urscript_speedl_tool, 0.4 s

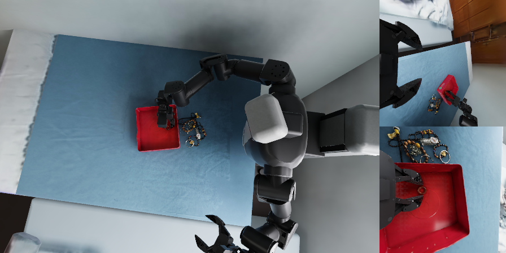R -135 1232 219, -2 91 -41, -100 0 4, 36. L 45 1021 -275, -69 60 41, 49 -3 87, 92. Camera 1253, 0 98 18, 100 0 0

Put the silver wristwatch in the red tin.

speedl(in_tool([0.005, 0.002, -0.013, 0.00, -0.01, 0.00]), a=5) # right
rq_move(144) # right
speedl(in_tool([0.000, 0.000, 0.000, 0.00, 0.00, 0.00]), a=5) # left
rq_move(0) # left
